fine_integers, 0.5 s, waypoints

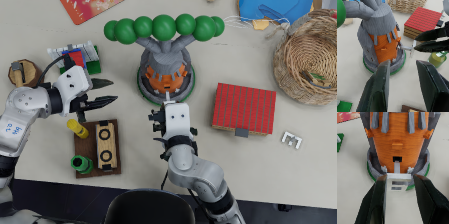R 311 -2 102, 86 20 -46, 19 -98 -7, 27. L 310 118 196, 38 -81 -45, -90 -43 2, 27. Camera 96 -14 917, 24 2 -97, 7 -100 0
31138,-160,10240,-25548,-1914,-15308,2715,31015,11785,19554,19299,-11996,11749,2704

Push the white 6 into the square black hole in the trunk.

31863,185,9629,-26292,-1723,-15922,1482,31130,12007,19505,19455,-12093,11837,2776
